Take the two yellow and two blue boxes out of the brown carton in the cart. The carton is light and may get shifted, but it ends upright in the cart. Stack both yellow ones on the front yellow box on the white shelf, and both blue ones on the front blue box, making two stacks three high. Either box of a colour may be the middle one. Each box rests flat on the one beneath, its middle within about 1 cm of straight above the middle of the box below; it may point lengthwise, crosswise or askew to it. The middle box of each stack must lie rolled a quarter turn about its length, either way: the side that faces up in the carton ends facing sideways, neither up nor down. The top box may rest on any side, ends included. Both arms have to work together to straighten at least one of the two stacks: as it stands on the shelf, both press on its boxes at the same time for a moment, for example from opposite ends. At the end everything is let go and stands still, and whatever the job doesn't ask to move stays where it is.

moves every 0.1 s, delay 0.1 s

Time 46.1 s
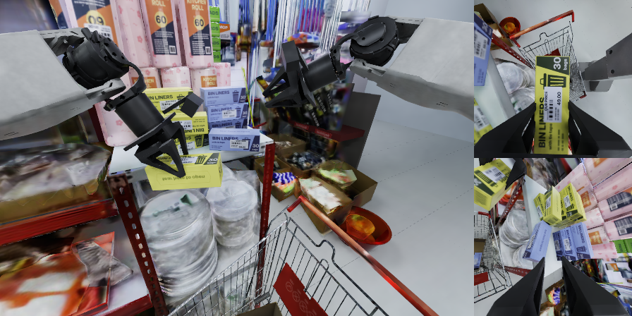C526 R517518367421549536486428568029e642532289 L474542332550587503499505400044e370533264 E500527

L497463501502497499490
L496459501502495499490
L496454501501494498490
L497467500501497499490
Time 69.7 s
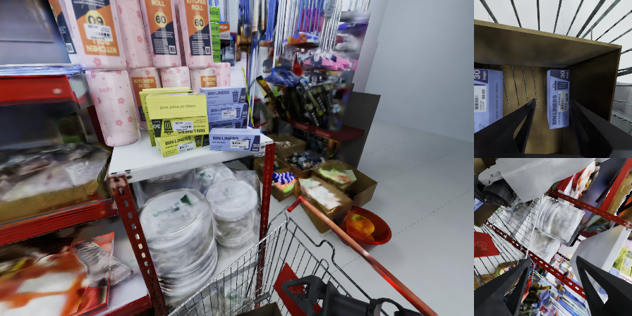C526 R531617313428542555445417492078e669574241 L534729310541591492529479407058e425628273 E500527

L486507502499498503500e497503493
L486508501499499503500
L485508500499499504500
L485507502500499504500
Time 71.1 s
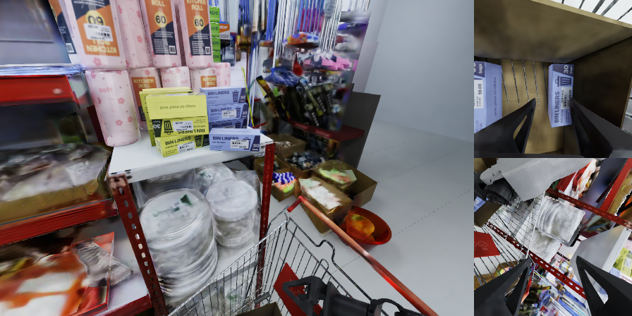C526 R532617313428542555445417491078e670574241 L531732310539592492531479407058e425629272 E500527

L501521494498501500500
L502516492
L501510494e504509488
L497506498e500507488
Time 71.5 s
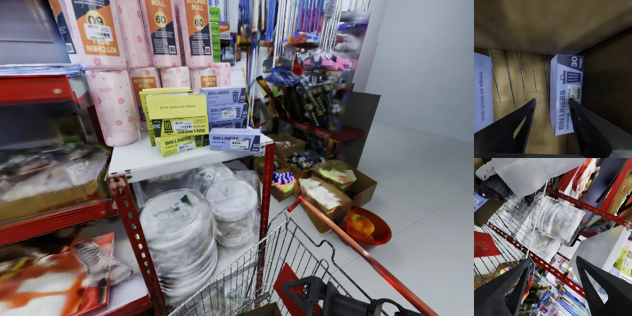C526 R532617313428542555445417491078e670574241 L529739309538592491530478407058e427631271 E500527

L493508496
L492506501
L491504506
L489504510
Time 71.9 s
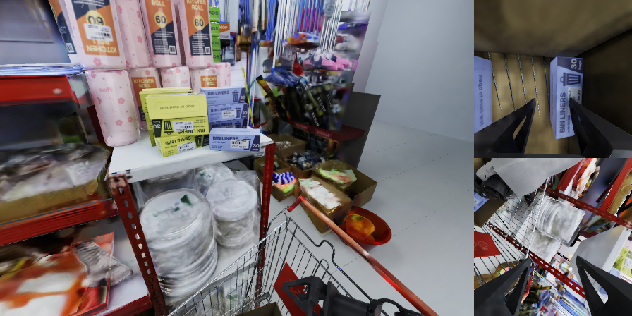C526 R532617313428542555445417491078e670574241 L530740309541591490529477407058e428633269 E500527

L489504514
L488504516502500503500e502500500
L486504520503499503500e502500500
L485505522503498503500
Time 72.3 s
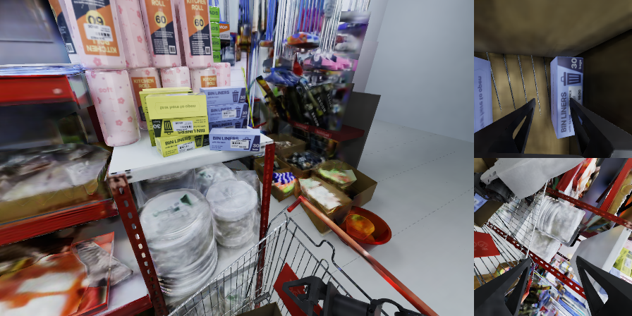C526 R532617313428542555445417491078e670574241 L529739313541590489528475407059e428632270 E500527

L486505518502499503500
L486505518502500503500
L486505518502500503500
L487505517502500503500
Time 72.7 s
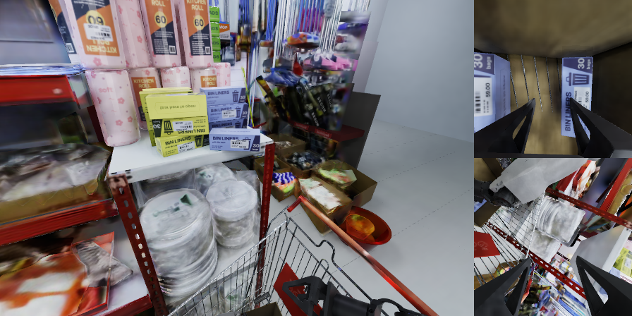C526 R532617313428542555445417491078e670574241 L526740320541591490529477407059e429632272 E500527

L490503513
L497496506
L502490502e497499498
L506481497500500500510e493498497
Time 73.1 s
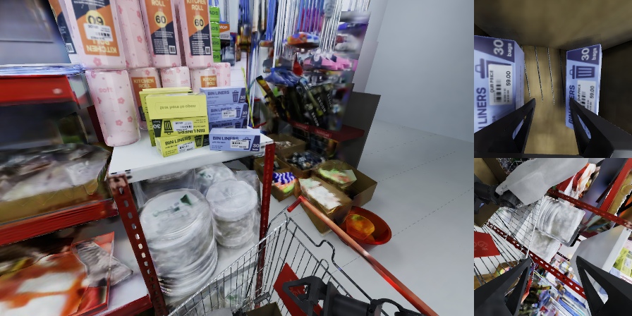C526 R532617313428542555445417491078e670574241 L522741322537592491530478407059e428631272 E500527

L508475496501500501510
L502475485504501507507
L497477478507502512500
L499481477506502511500
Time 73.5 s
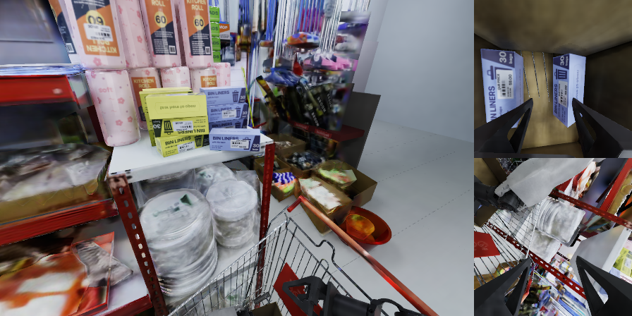C526 R532617313428542555445417491078e670574241 L523731319528596496531487406068e426630271 E500527

L500489479504502508500
L500493485503501506500
L499494490503501505500e497493506
L499499494e499492509
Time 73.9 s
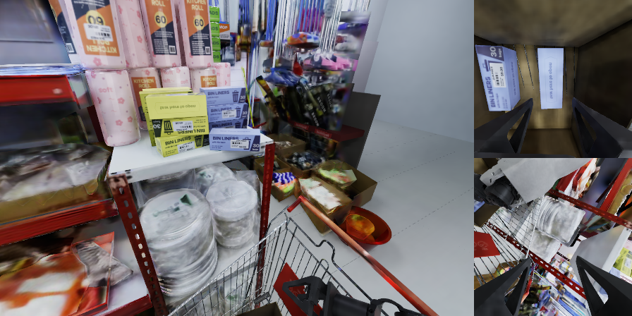C526 R532617313428542555445417491078e670574241 L523729312519598500531494405068e424631269 E500527

L500501499
L502501509
L502503507
L502505503
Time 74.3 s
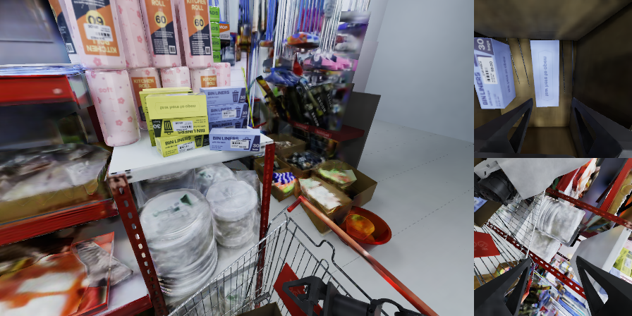C526 R532617313428542555445417491078e670574241 L521731310517599500531495405068e423630271 E500527

L504502502
L504499501e502495506
L503498501e501495506
L503497502
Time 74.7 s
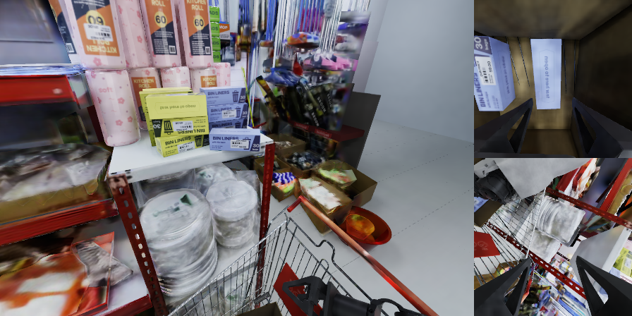C526 R532617313428542555445417491078e670574241 L521733309516599500531494405068e424630271 E500527

L504495506
L503495505
L502497502
L501498501
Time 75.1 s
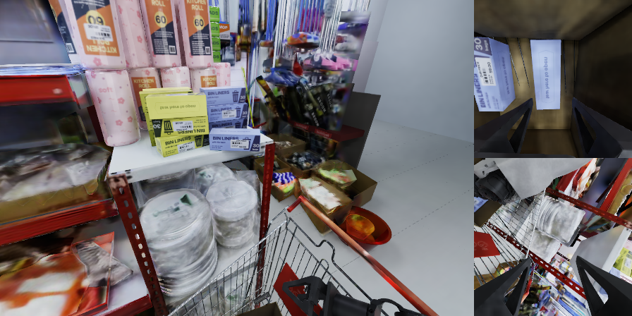C526 R532617313428542555445417491078e670574241 L522732310517599500530495405068e424629272 E500527

hold
hold
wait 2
L504502503500499498500
L507504506501498496500
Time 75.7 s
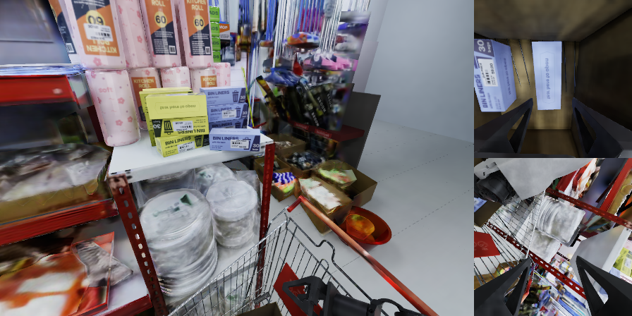C526 R532617313428542555445417491078e670574241 L522732311518598501530495405068e424629272 E500527

L508510506501498496500
L509513505500498497500
L505518499
L503519495
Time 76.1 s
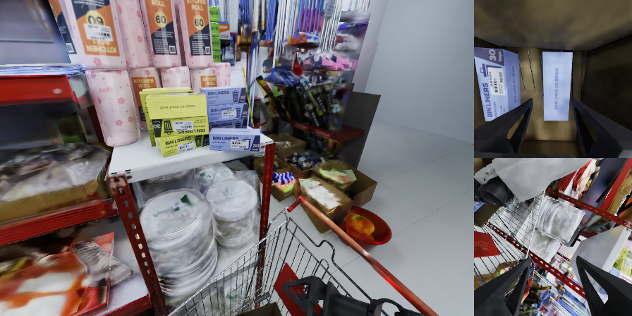C526 R532617313428542555445417491078e670574241 L525736316522597504533496406068e428631272 E500527

L501520493
L499522494
L500514495500501500461
L501505495500501500461
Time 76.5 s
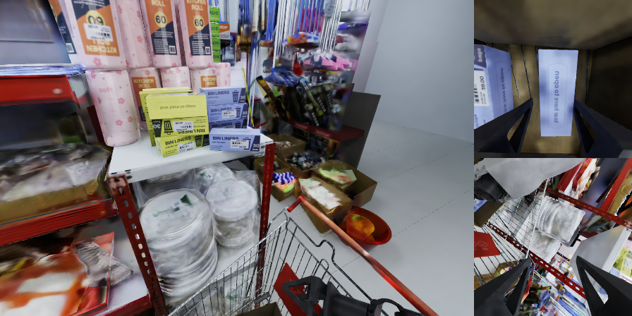C526 R532617313428542555445417491078e670574241 L526743315522597503533496406062e431632271 E500527

L500500497500500500473
L499500498499500500482
L499501497499500500482
L499500497500500500482
L500499498
L499500497
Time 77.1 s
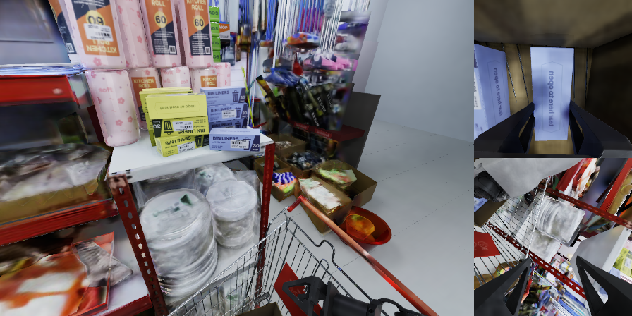C526 R532617313428542555445417491078e670574241 L526744314523597503532496405049e431633271 E500527

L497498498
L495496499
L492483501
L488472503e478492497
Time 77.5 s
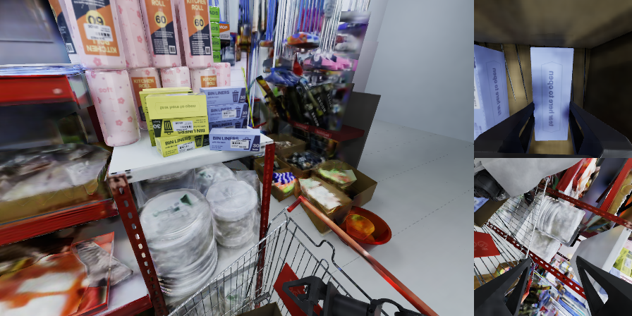C526 R532617313428542555445417491078e670574241 L526743313523597503532495405049e430633271 E500527

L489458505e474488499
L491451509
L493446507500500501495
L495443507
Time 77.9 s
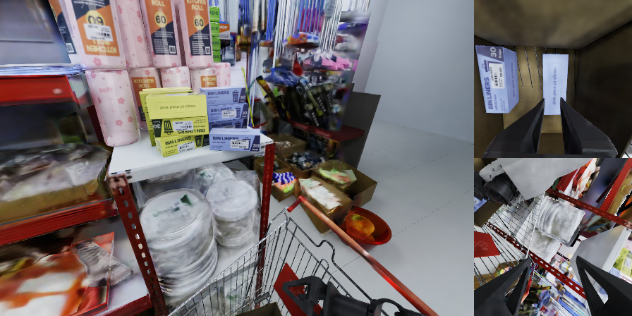C526 R532617313428542555445417491078e670574241 L523725312523597501532493405028e420627272 E500527

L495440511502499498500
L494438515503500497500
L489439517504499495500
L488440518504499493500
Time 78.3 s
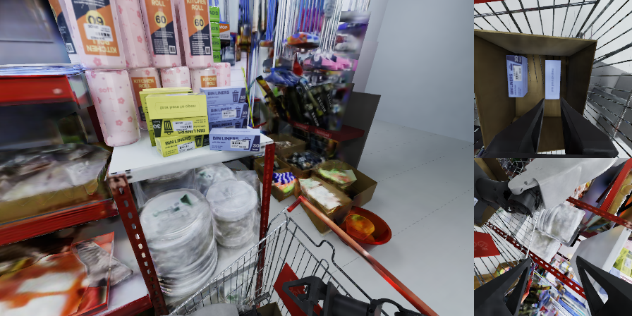C526 R532617313428542555445417491078e670574241 L523703315528596503532493405028e411617277 E500527

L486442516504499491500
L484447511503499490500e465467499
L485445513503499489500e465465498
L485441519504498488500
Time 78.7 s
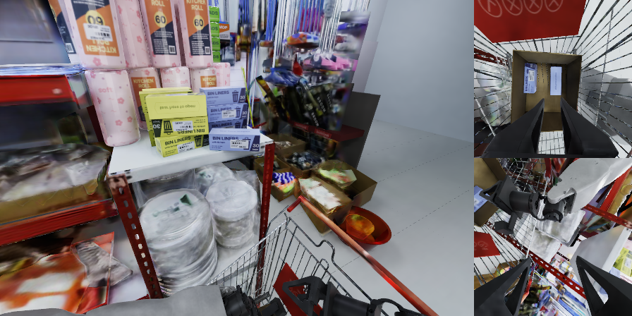C526 R532617313428542555445417491078e670574241 L520685317540592506532492406028e400608276 E500527

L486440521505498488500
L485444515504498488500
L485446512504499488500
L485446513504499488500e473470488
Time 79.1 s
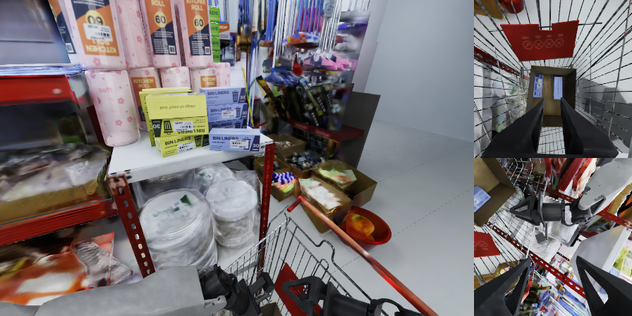C526 R532617313428542555445417491078e670574241 L516663323555582511532491406028e389597273 E500527

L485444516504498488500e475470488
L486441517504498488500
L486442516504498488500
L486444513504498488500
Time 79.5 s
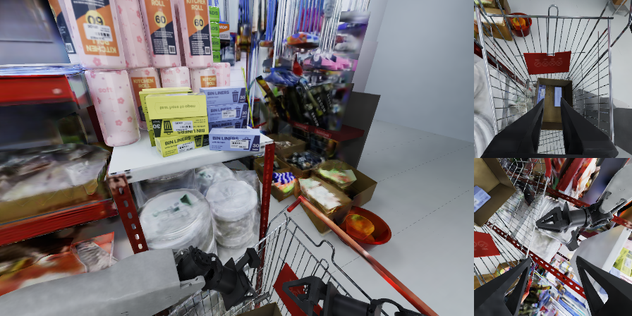C526 R532617313428542555445417491078e670574241 L512641328569571515532489406028e380588268 E500527

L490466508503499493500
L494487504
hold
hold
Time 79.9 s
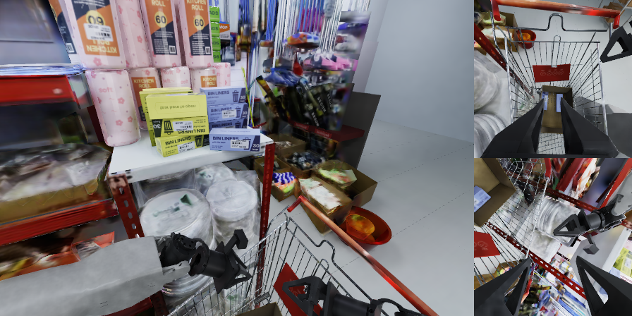C526 R532617313428542555445417491078e670574241 L508630331575564519532490406028e375584264 E500527

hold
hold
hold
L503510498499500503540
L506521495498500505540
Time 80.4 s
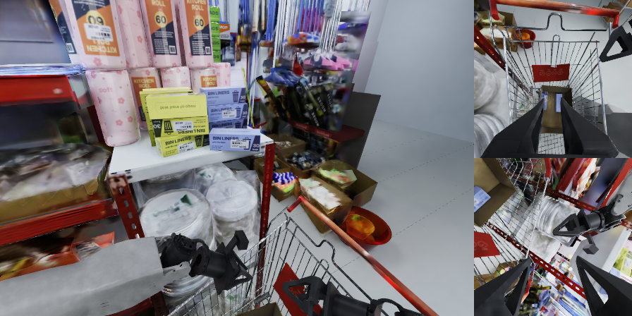C526 R532617313428542555445417491078e670574241 L508630331575564519532490406035e376584265 E500527

L511530493498501506534
L512534492498501506514
L512536492497500507505
L508523494498500504500
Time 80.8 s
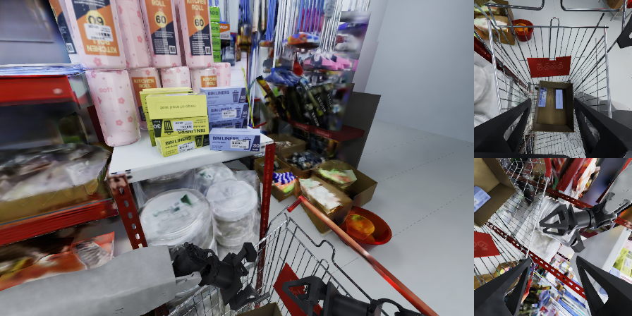C526 R532617313428542555445417491078e670574241 L512642329569570516532490406074e380588268 E500527

L508522494498500504500
L509528495498500505500
L509536494498500507500
L509525492498501504500
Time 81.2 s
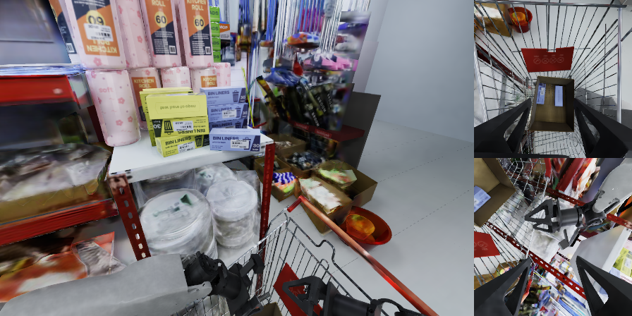C526 R532617313428542555445417491078e670574241 L515655327563576515534490406074e385593271 E500527

L510522492498501504500
L510527495498500506500
L509535495498500507500
L510524493498501504500
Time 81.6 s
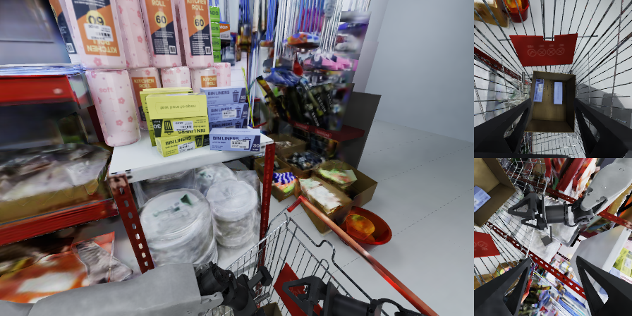C526 R532617313428542555445417491078e670574241 L518663325558580513534490406074e389597274 E500527

L509523492498501504500
L509528494498500506500
L509535495498500507500
L509525491498501504500
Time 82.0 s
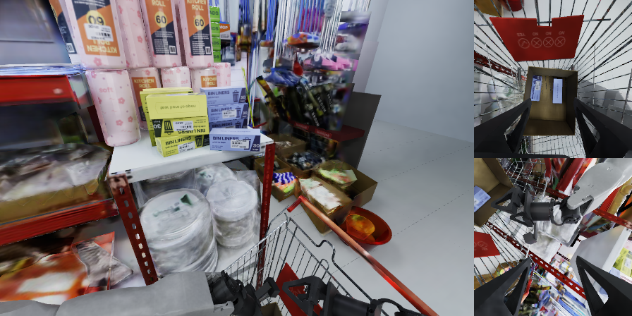C526 R532617313428542555445417491078e670574241 L521674323553584511534491406074e395602276 E500527

L509523491498501504500
L509527494498500505500
L509535496498499507500
L509524492498500504500
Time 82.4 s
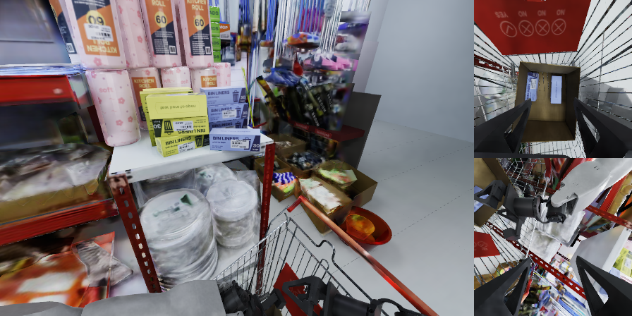C526 R532617313428542555445417491078e670574241 L524687321546589508535491407074e402607279 E500527

L509524490498501503500
L507528494499501504500
L505536497499500505500
L507538492498500504500
